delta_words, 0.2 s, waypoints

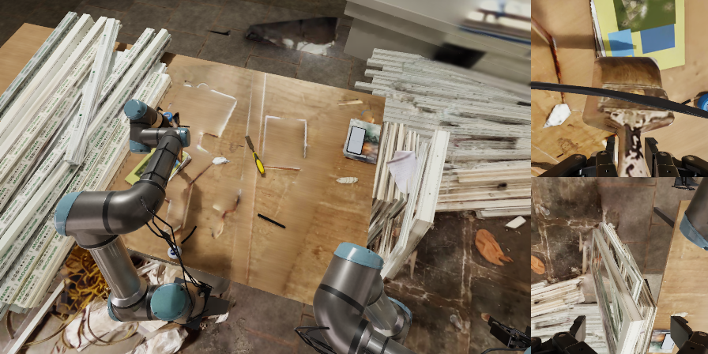R 641 836 -35, 12 88 47, -97 0 25, 88. L -432 1105 767, 15 93 34, -72 -13 68, 35. Camera 1358, 0 90 43, 100 0 0

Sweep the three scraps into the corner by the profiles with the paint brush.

R right 0 tipaway 0 L right 90 away 10 tipaway 7 ccw 10 tipright 6 close 35
